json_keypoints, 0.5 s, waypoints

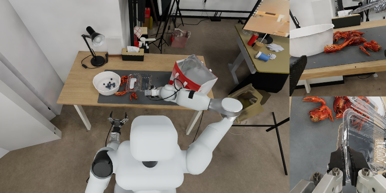R 573 4 162, 58 43 -69, 75 6 66, 9. L 419 212 100, 100 -3 -6, -3 -100 -6, 100. Camera -148 37 1151, 56 -2 -83, 0 -100 2
{"right": {"points": [503.5, -47.0, 245.0, 562.7, 3.3, 152.5, 584.2, 4.9, 171.6]}, "left": {"points": [299.4, 215.2, 108.2, 417.4, 152.2, 96.6, 420.9, 272.3, 104.1]}}

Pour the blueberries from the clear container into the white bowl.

{"right": {"points": [475.3, -156.4, 155.9, 545.4, -106.3, 71.6, 560.1, -103.6, 88.5]}, "left": {"points": [317.5, 213.7, 112.9, 431.1, 148.8, 101.9, 441.1, 254.7, 96.2]}}
